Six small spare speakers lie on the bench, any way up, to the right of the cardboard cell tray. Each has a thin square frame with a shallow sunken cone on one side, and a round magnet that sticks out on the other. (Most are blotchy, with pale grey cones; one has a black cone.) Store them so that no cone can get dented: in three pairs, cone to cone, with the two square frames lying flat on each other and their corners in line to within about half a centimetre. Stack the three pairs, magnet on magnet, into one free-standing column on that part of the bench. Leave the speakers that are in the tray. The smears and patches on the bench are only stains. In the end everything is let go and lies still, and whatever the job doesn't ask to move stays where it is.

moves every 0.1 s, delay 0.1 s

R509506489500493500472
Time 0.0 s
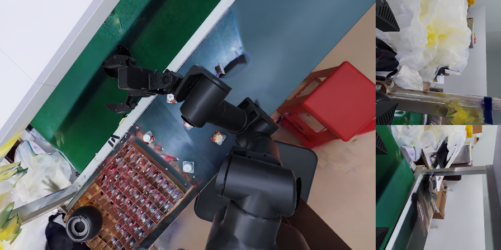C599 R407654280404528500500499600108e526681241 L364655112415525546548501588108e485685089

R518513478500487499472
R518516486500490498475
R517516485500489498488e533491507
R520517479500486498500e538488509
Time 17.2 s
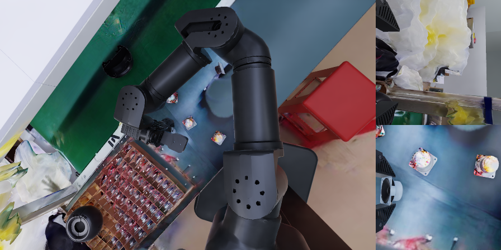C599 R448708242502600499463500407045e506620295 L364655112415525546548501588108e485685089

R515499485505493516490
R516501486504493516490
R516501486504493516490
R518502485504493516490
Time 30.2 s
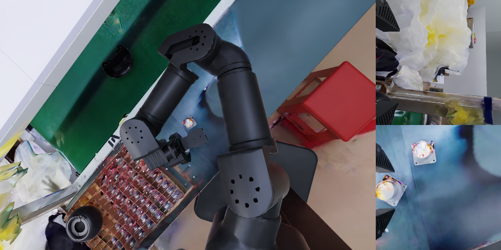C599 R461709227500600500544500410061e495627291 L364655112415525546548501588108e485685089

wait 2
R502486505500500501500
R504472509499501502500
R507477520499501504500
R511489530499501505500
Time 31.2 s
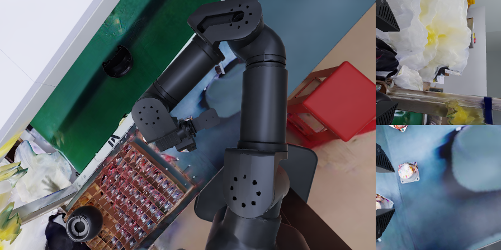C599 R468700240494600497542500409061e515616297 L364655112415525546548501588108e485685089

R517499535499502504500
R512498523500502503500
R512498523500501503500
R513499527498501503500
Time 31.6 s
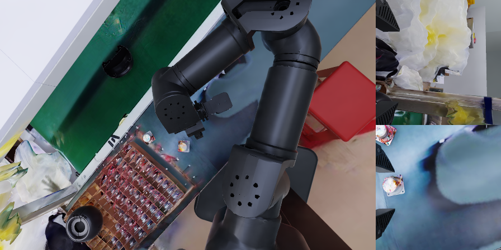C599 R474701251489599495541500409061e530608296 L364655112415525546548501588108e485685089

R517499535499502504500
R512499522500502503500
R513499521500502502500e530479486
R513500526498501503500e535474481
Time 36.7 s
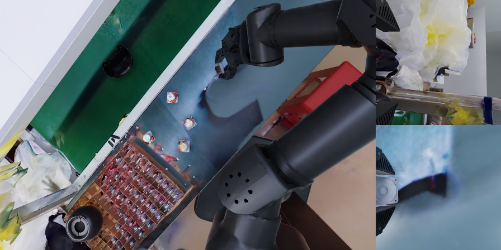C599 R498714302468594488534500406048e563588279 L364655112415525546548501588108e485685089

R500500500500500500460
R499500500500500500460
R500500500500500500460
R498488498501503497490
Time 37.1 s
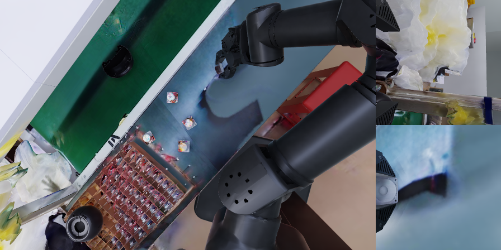C599 R498715302468594488534500406044e563588279 L364655112415525546548501588108e485685089

R497477495502507494490
R491477485504510492490
R488484477504512489490
R484489469502512488490e478506518
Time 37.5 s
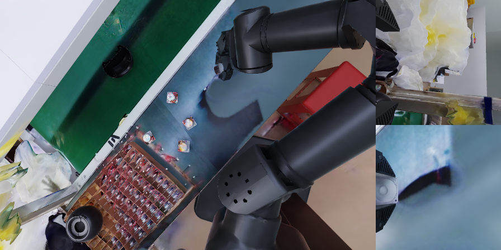C599 R497708299478597495520500402044e562586279 L364655112415525546548501588108e485685089

R480491471502512489490e470514524
R484493472501512488490
R483494472500513488490
R482495473499513488490
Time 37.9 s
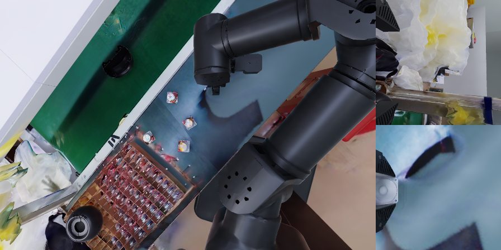C599 R492705287496600500499500400044e551591288 L364655112415525546548501588108e485685089

R484496473499513487490
R486497473498514487490
R487498472497514487490
R488499473496514487490
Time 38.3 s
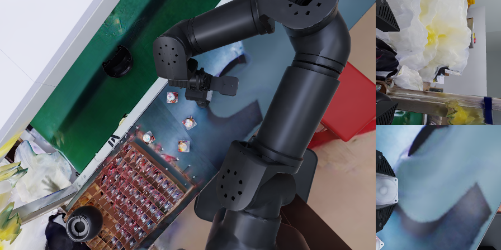C599 R485702274516599497477501403044e535602295 L364655112415525546548501588108e485685089

R488499471495515488490
R488498471495515488490
R488498471495514488490
R487498471494514488490
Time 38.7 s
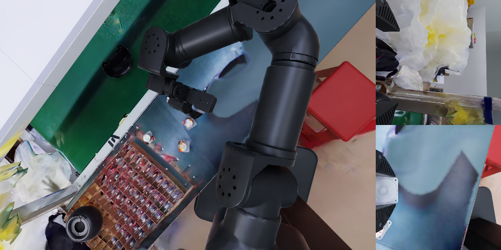C599 R480701264530595487459500409044e527610297 L364655112415525546548501588108e485685089

R487497471493515489490
R487497471493515489490
R488497471493514489490
R487496470492514490490
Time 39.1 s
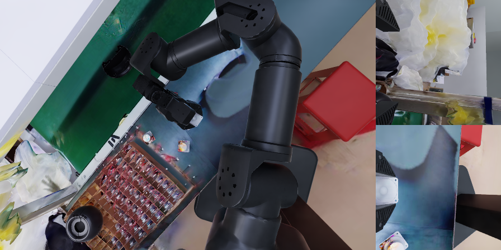C599 R475699252540586470440500420044e521619297 L364655112415525546548501588108e485685089

R486496471491515490490
R486496472491515491490
R487497472491514491490
R493498484494508495490
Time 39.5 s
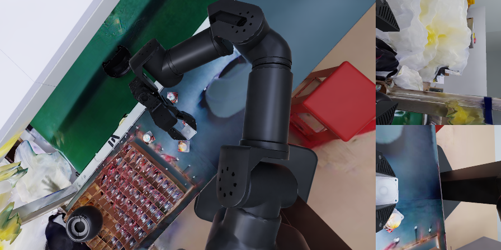C599 R469697238543574448423500437044e518624296 L364655112415525546548501588108e485685089

R494499486495507496490
R492498483494510495490
R493499482493509495490
R497500490496505497490
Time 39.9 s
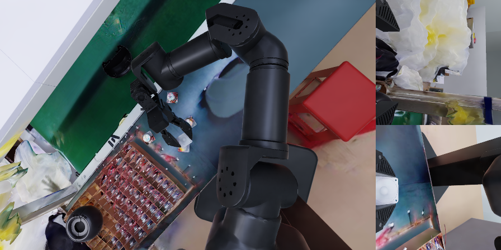C599 R466696232540568438417499445045e517626295 L364655112415525546548501588108e485685089

R497500492497504498490
R496499491497505497490
R497500491497505497490
R498500492497504498490
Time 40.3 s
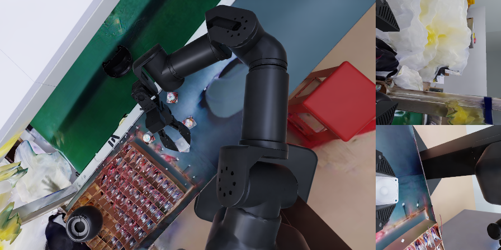C599 R464696229538563433413500451045e516627295 L364655112415525546548501588108e485685089

R498499493497503498490
R498499493497503498490
R497500493497504498490
R498501495498503499490
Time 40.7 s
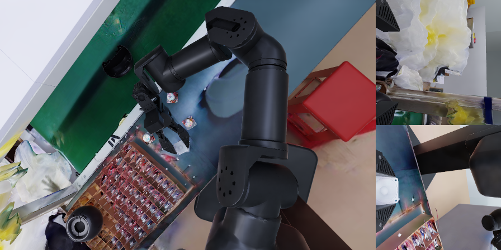C599 R463695226536559428411500455045e516628295 L364655112415525546548501588108e485685089

R500501498
hold
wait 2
R500505500
R500509500
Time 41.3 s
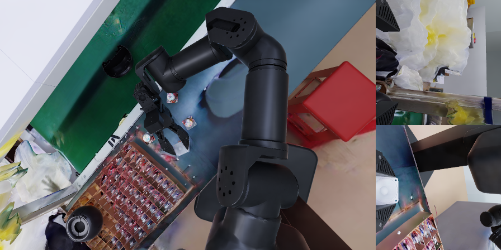C599 R462695225535558427410499456045e516628295 L364655112415525546548501588108e485685089

R500507499
R500507499
R499508500
R500508500
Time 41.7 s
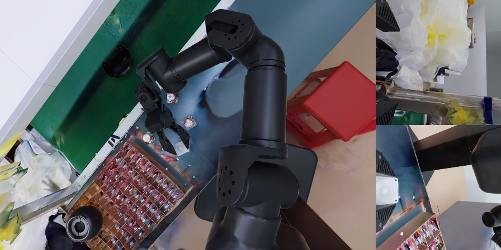C599 R462698225535558427410499456045e516630294 L364655112415525546548501588108e485685089

R500506500
R500506500
R500507500
R500506499
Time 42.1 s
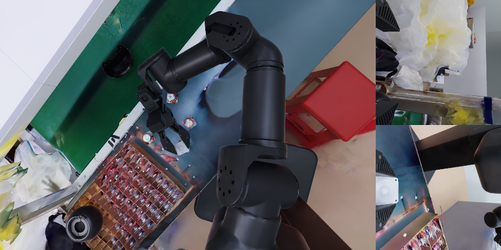C599 R462701225535558427410499456045e515631294 L364655112415525546548501588108e485685089

R500504499
hold
hold
hold
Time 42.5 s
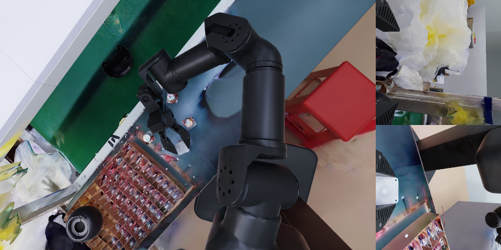C599 R462702225535558427410500456045e515632294 L364655112415525546548501588108e485685089

hold
R500500500500500499518
R500500500500500499518
R499500500500500500516
R499500501500500500507
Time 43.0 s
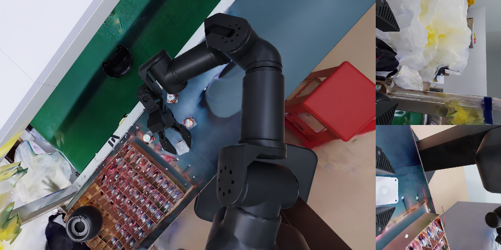C599 R462702225536558427410500456057e515632294 L364655112415525546548501588108e485685089

hold
hold
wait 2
R499487500501503501500
R498474500502506501500
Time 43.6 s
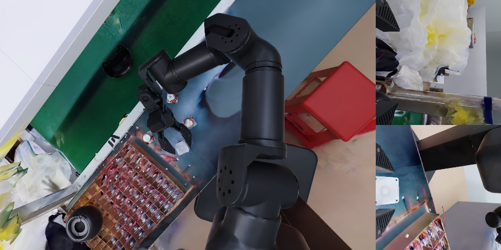C599 R462701225535558426410500457061e515631294 L364655112415525546548501588108e485685089

R484476505504510502500
R471485508505514502500
R479492506503510501500
R479499507503509501500
